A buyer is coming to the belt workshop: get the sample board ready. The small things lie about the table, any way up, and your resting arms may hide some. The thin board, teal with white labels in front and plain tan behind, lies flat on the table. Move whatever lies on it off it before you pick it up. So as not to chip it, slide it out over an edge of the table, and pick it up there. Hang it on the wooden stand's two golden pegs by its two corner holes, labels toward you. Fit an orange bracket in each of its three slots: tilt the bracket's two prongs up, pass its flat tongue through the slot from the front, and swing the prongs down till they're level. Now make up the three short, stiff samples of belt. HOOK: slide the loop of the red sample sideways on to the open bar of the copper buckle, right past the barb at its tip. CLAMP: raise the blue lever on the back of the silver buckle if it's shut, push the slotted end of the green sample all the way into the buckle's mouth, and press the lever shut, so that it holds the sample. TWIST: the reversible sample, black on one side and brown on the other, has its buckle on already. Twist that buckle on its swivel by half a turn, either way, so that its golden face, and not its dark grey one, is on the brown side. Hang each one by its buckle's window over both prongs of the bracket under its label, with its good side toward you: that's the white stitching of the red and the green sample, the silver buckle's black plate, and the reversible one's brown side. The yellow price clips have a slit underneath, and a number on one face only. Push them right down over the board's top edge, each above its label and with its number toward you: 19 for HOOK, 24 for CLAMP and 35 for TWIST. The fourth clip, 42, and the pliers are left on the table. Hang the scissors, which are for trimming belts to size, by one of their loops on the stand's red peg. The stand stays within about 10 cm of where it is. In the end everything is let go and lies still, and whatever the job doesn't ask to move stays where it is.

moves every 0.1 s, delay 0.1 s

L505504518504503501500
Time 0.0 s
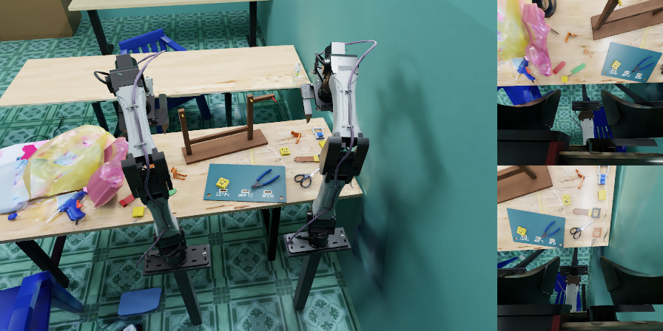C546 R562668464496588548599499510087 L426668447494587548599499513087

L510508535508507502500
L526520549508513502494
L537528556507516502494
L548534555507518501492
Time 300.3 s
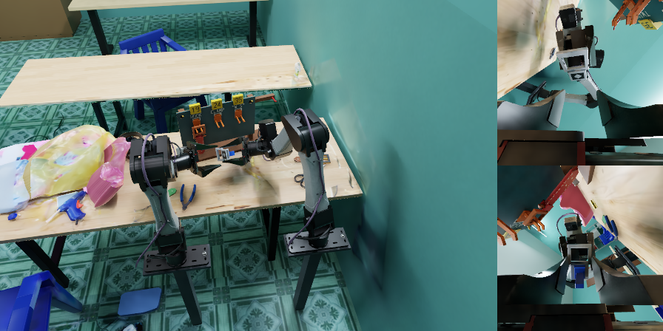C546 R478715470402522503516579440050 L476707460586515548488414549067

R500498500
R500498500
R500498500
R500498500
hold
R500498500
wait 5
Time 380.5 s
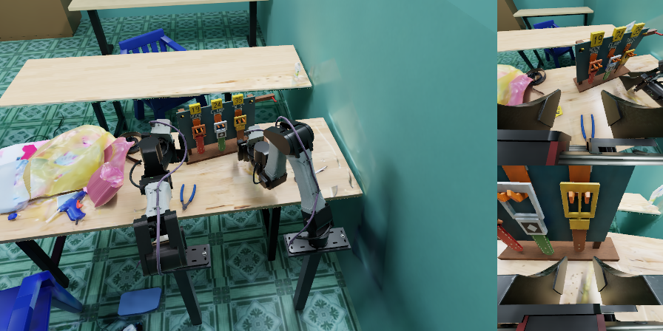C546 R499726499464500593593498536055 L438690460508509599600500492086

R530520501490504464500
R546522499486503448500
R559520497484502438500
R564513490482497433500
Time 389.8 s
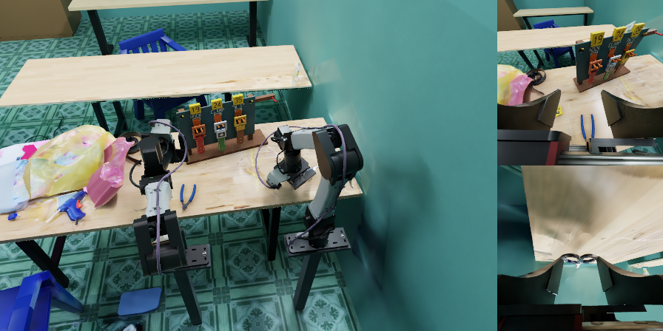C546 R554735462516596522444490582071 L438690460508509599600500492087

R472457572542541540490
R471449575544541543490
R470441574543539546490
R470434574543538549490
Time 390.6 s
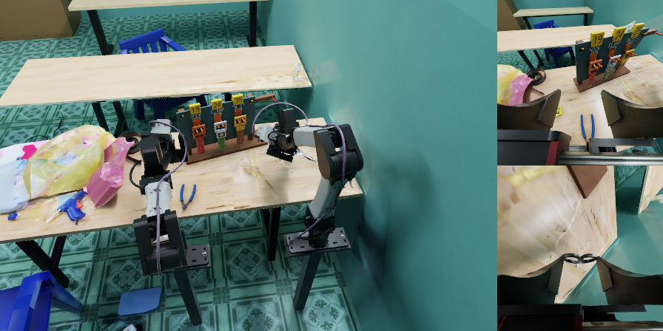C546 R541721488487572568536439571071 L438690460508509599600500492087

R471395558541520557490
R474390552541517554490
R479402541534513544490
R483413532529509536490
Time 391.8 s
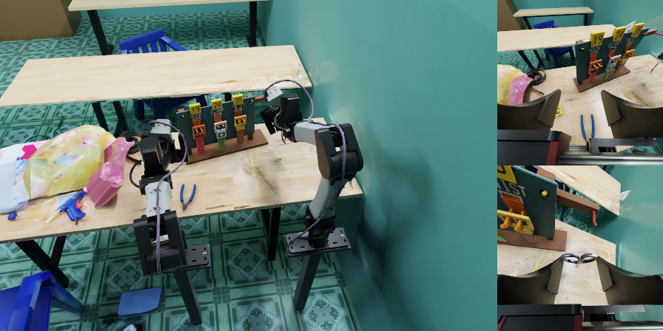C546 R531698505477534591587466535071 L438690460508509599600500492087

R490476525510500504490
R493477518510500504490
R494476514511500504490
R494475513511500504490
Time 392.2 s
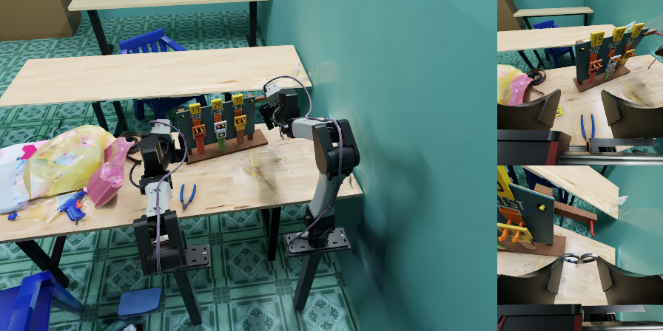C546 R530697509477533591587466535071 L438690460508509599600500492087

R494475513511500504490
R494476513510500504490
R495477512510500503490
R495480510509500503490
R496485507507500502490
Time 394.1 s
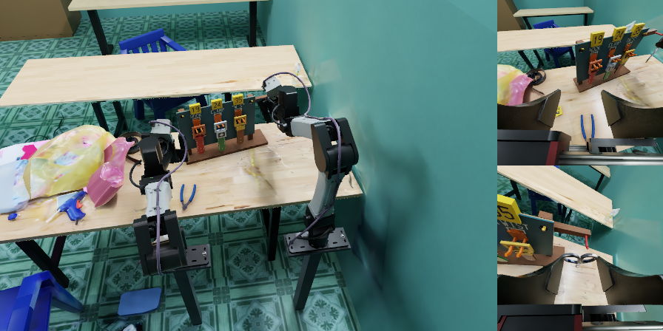C546 R527690513475523594589466531071 L438690460508509599600500492087

R497502508
R498501509
R499501509
R499502509
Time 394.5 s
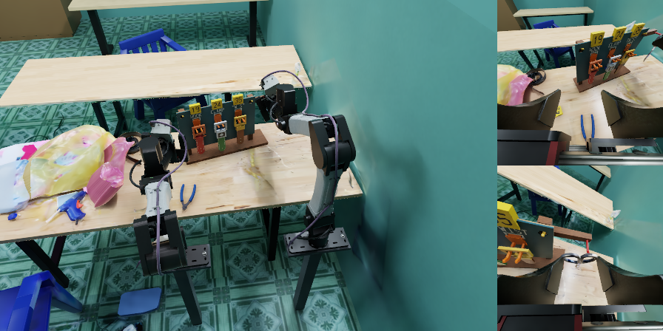C546 R526690516475523594588466532071 L438690460508509599600500492087

R499502509
R499502506
R500502503
R501503500
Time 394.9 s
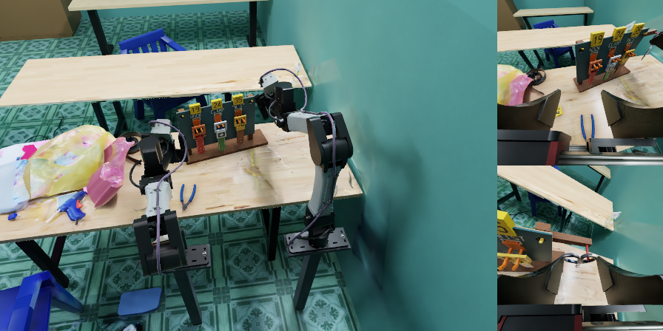C546 R525690519475523594589466532071 L438690460508509599600500492087

R501503500
R501503500
R501503500
R501503499
R501503499
R501503499
R501503499
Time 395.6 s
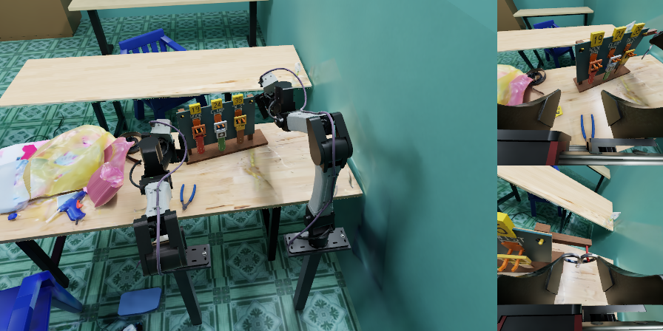C546 R525690519475523594589466531071 L438690460508509599600500492087

R501503499
R501503499
R501503499
R501503499
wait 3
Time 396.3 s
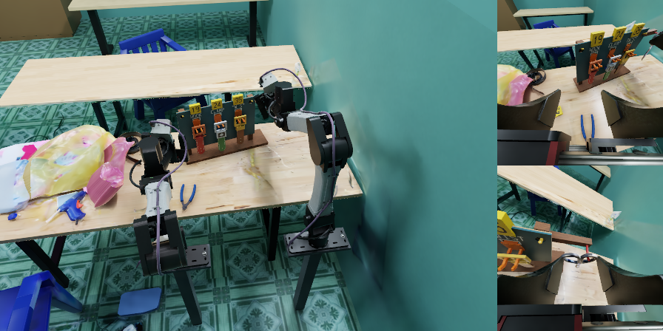C546 R525691519475523594589466532071 L438690460508509599600500492087

R498501505
R496501511500499500490
R498501513502499501490
R501500512503499501490
R503504506502500501490
R504507504501500501490
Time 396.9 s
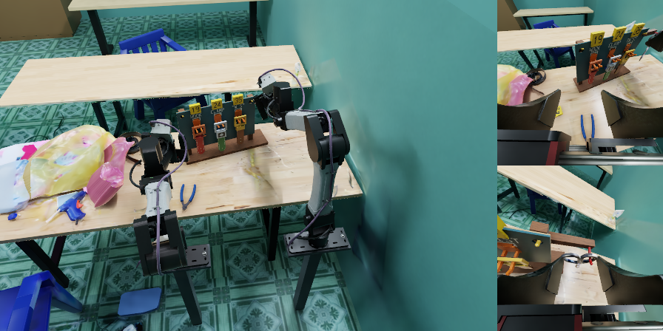C546 R524694522476526594588466532071 L438690460508509599600500492087

R503502503
R503501503
R503501503
R503501503
R503501502
R503501502
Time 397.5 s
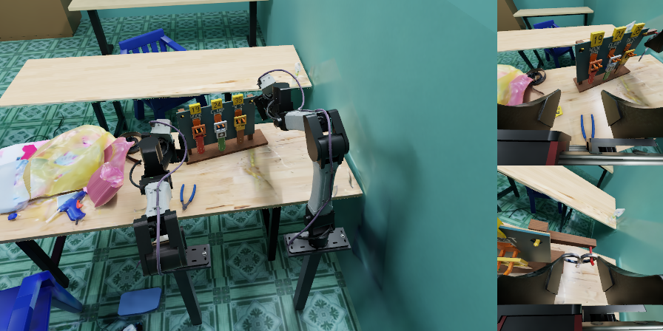C546 R524694522476526593588466532071 L438690460508509599600500492087

R503501502
R502501501
hold
hold
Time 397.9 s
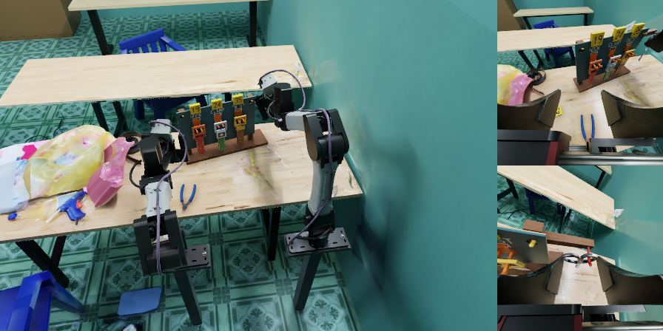C546 R525695523476524594589466531071 L438690460508509599600500492087

hold
hold
hold
hold
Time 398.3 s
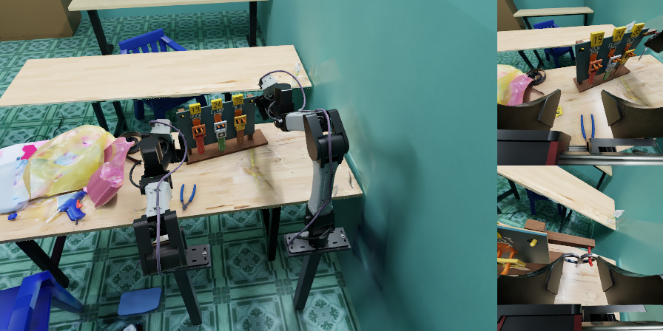C546 R525695523475524594588466532071 L438690460508509599600500492087

hold
R500500499500500500514
R500500499500500500507
hold
hold
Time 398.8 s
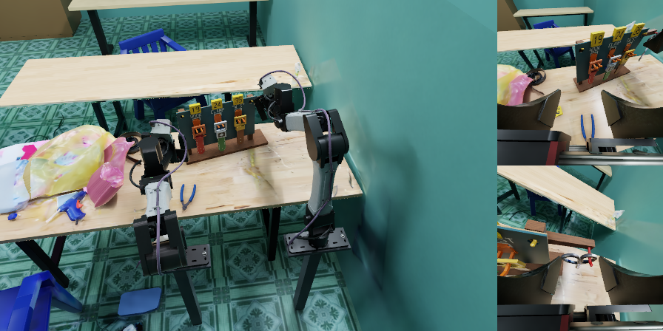C546 R525694523475523594589466532079 L438690460508509599600500492087

hold
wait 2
R501501499499500499509
R501501499499500499509
R502493487500500500506
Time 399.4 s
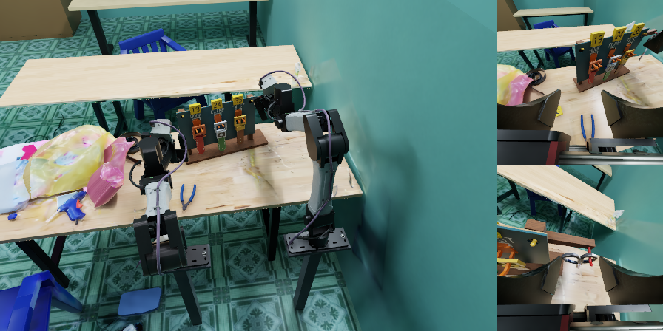C546 R525695523475524594589466532083 L438690460508509599600500492087

R503486475501500500500
R506485465500500500500
R507479462501500500500
R499483472500497501500
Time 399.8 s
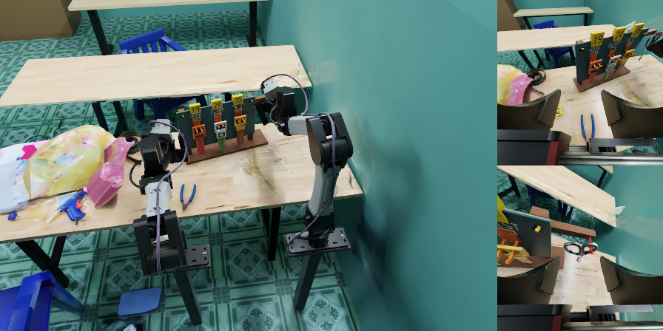C546 R527694516475524594588466532086 L438690460508509599600500492087

R491494483498495502500
R491496486497490507500
R494494482498486512500
R503486472499482518500
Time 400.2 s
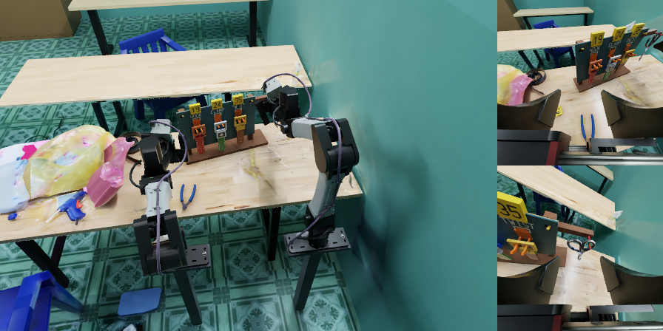C546 R526691511469522593588469537086 L438690460508509599600500492087

R511475466501480523500
R517471464503481524500
R517473465503481524500
R513482472501485519500
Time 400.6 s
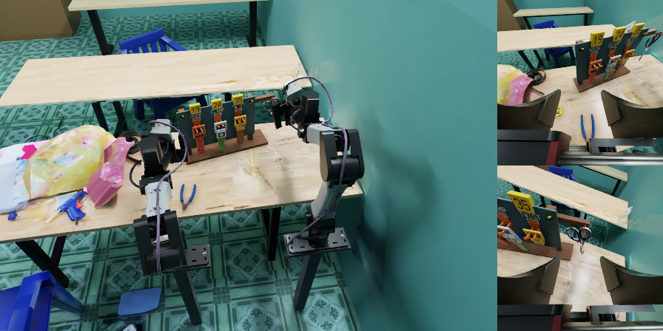C546 R536689503455517588587486547086 L438690460508509599600500492087

R510489479500488515500
R499490486501490510500
R494489490502493507500
R491488493502495504500
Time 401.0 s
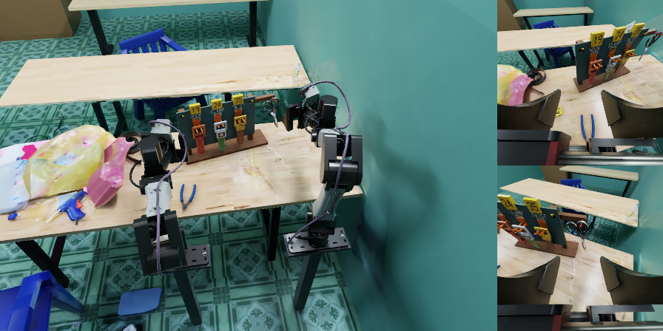C546 R542688498446512584584499554086 L438690460508509599600500492087

R494489495502497503500
R496490496502498502500
R496490497502498502500
R498491497
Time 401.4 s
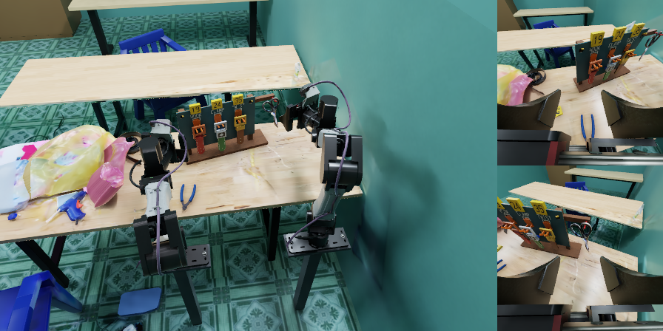C546 R541687498444510582582501557086 L438690460508509599600500492087

R499494498
R500496499
hold
hold
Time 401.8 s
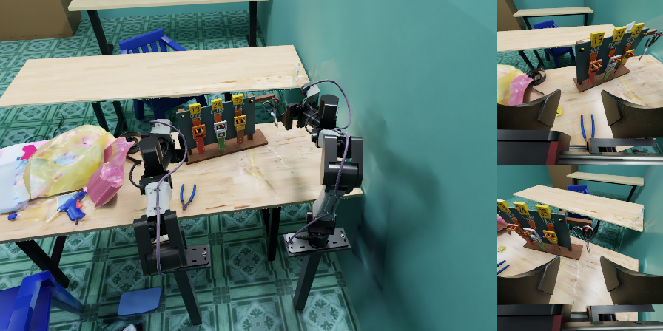C546 R540685497442509581582501558086 L438690460508509599600500492087

hold
hold
hold
hold
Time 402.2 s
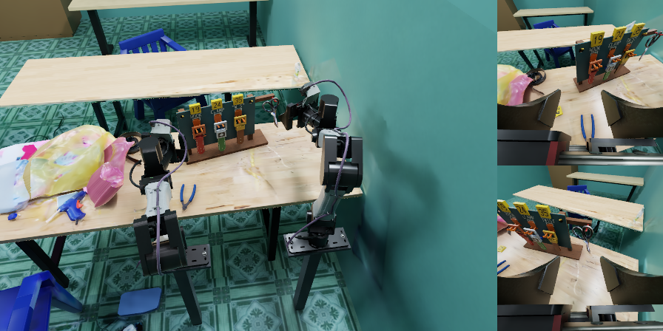C546 R540685497442508581582501558086 L438690460508509599600500492087

hold
hold
hold
hold
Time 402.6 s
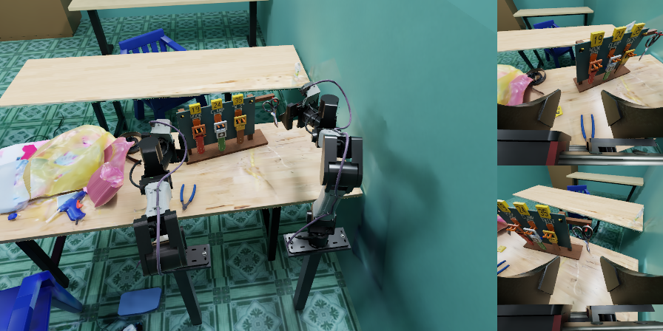C546 R540685497443508581582501558086 L438690460508509599600500492087

hold
hold
hold
hold
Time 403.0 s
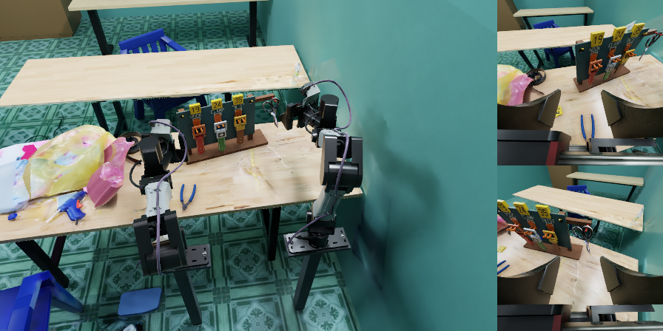C546 R540685497443508581582501558086 L438690460508509599600500492087

done
